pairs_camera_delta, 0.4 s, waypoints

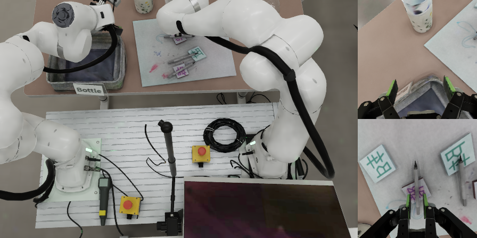R -5 -362 1285, 1 31 95, 3 95 -31, 27. L -272 -377 1198, 18 -24 96, 86 52 -3, 88. Camera 1155, 0 -30 -95

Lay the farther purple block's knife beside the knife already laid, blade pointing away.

R: position x=+0 y=+3 z=+10 rotation rx=+0.0 ry=-0.2 rz=+0.1 grip=-1
